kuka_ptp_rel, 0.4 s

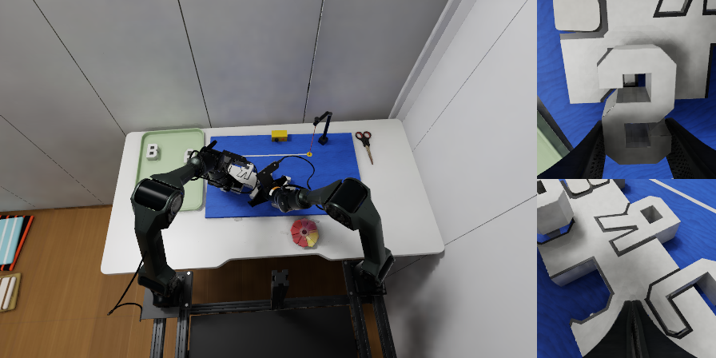R joints 47 119 -53 32 -18 -23, 341 18 52, 59 44 -68, 60 -80 0, 0. L joints -25 112 -70 1 46 -1, 341 145 69, 9 -4 -100, -43 -90 -1, 38. Camera -169 14 1057, 47 -3 -88, -6 -100 0

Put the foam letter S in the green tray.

R: PTP_REL {A1 -0.09, A2 -0.02, A3 0.00, A4 -0.55, A5 0.13, A6 0.74}
L: PTP_REL {A1 2.36, A2 -3.27, A3 1.29, A4 0.00, A5 2.05, A6 -0.79}
L: GRIP(18.4)
